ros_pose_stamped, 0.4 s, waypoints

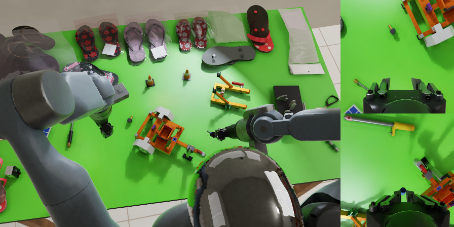R 394 -131 90, 36 35 -87, -20 94 29, 12. L 461 244 129, 8 11 -99, -91 -39 -11, 47. Camera -38 104 1206, 43 -8 -90, -18 -98 0
right_pose: {position: {x: 0.3942, y: -0.1308, z: 0.0898}, orientation: {x: -0.069, y: 0.963, z: 0.166, w: 0.199}}
right_gripper: {position: 0.0116}
left_pose: {position: {x: 0.4606, y: 0.2441, z: 0.1291}, orientation: {x: -0.833, y: 0.549, z: -0.002, w: 0.067}}
left_gripper: {position: 0.0474}

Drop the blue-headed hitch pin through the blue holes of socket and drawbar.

right_pose: {position: {x: 0.4076, y: -0.0722, z: 0.1202}, orientation: {x: 0.094, y: 0.985, z: 0.140, w: 0.025}}
right_gripper: {position: 0.0000}
left_pose: {position: {x: 0.4257, y: 0.4007, z: 0.1124}, orientation: {x: -0.733, y: 0.662, z: 0.083, w: 0.135}}
left_gripper: {position: 0.0475}
